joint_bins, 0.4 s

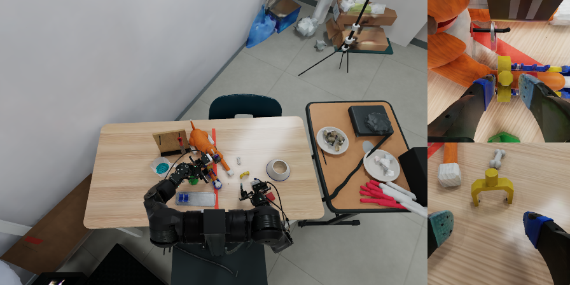R joints -6 23 -21 53 16 11 28, 283 -172 33, 87 31 -39, 33 -94 0, 69. L joints -38 -22 65 51 -34 -24 17, 357 35 49, 35 -54 -77, -85 -53 -2, 23. Camera -122 -6 1276, 46 1 -89, -2 -100 -1

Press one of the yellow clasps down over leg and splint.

128 128 128 128 128 128 128 190 127 129 128 129 127 130 133 65
